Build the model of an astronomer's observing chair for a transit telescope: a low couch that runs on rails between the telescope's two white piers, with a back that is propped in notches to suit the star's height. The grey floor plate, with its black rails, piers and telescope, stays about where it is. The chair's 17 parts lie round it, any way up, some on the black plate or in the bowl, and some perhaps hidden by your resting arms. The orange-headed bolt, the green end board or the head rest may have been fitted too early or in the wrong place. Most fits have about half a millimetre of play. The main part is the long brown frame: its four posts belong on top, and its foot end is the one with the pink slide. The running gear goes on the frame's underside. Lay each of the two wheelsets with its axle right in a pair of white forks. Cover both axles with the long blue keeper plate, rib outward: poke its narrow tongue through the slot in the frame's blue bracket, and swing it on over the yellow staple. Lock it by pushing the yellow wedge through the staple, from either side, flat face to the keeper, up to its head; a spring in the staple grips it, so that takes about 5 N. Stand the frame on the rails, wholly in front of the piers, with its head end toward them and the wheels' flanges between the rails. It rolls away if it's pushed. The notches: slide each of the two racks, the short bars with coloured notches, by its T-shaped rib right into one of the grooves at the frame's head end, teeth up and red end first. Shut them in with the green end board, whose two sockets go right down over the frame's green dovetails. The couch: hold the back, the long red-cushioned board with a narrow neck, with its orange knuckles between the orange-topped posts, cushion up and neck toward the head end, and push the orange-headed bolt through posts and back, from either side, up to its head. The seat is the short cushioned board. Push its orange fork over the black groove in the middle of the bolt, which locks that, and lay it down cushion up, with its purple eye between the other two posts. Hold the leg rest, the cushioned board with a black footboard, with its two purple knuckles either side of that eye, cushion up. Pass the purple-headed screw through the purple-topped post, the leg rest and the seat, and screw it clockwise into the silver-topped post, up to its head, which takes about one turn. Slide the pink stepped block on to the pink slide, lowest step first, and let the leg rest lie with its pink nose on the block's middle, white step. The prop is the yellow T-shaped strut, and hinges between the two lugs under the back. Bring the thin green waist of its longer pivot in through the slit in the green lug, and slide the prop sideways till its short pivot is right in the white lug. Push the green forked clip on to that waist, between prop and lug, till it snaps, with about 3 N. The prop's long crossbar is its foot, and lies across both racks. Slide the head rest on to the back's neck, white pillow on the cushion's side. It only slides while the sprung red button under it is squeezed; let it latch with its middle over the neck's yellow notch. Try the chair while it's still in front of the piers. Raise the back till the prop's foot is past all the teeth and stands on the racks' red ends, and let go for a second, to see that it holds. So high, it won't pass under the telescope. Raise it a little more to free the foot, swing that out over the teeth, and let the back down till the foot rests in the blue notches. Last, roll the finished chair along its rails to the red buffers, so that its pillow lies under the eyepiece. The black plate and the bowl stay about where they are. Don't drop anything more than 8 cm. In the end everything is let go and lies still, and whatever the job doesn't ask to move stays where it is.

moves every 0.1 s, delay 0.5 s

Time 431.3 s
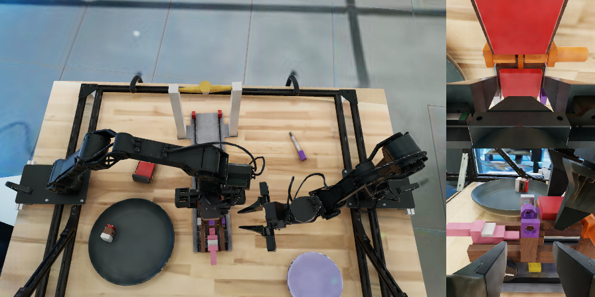C567 R517733295404526494494499600037 L497736304501596474600500505059

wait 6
L500501500501500500514
L500500500500500500514
L500500500500500501512
hold
hold
hold
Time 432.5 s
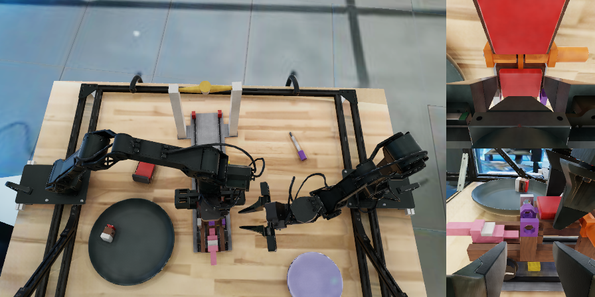C567 R517733295404526494494499600037 L497736304502597474600500506059

hold
hold
hold
hold
hold
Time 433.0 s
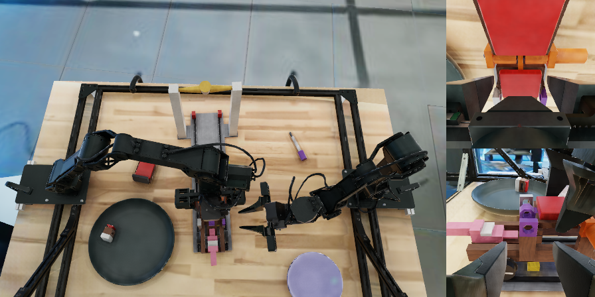C567 R517733295404526494494499600037 L498736304501597475600500506071

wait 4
R504501504499502499500 L500495502
R508502508498505498500 L499489503
R511504510498507497500 L499485504
R511504510499507497500 L499485504
R507503507499504497500 L500490502
R507503507499504497500 L499493502499499499500
R509504509498505497500 L500493502499498499500
R511504511498507497500 L499493501499497499500
R512505512498507497500 L499492502499496499500
R511505511498507497500 L499492502498496499500
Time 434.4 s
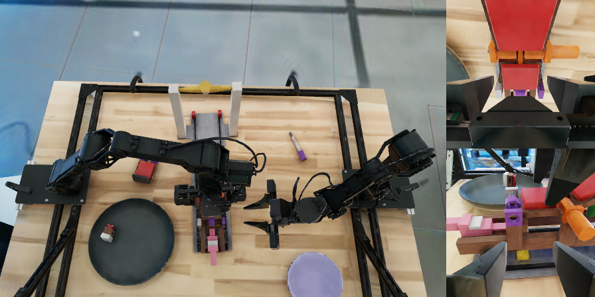C567 R521734299404529503504502600037 L497730306501597475600501506071

R508504508499505497500 L499493502
R509503508499505497500 L497496502498496499500
R511503509499506497500 L496496503498494499500
R511504511498507497500 L495496503497493499500
R511504510498507497500 L495495503497494499500
